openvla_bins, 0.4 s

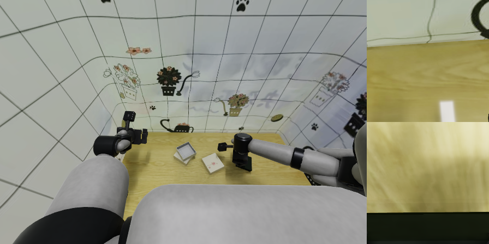R 301 201 695, 22 72 66, 33 -69 64, 69. L -227 56 647, 8 -7 99, 99 7 -8, 89. Base. Camera 686, 0 -69 -72

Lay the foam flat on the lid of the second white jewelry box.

137 119 117 150 97 177 190 128 128 128 128 128 128 252 128 128 128
